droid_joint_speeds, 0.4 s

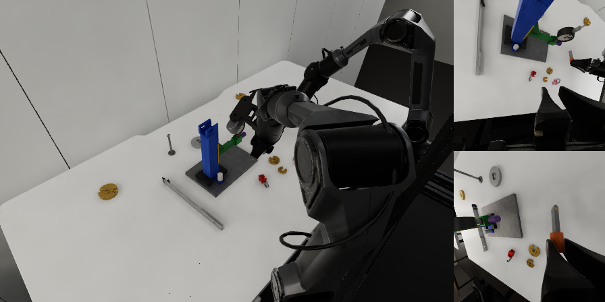R joints 10 111 -56 50 32 -24, 367 -155 69, 22 47 -86, -10 -86 -50, 19. L joints -39 85 -55 -6 40 -48, 262 74 205, 28 -30 -91, 17 -92 35, 27. Camera -30 517 686, 50 -52 -69, -72 -69 0

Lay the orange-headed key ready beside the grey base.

[0.00, -0.10, 0.29, 0.48, 0.17, -0.39, 1.00, -0.05, 0.38, -0.24, -0.38, -0.05, 0.04, 0.74]
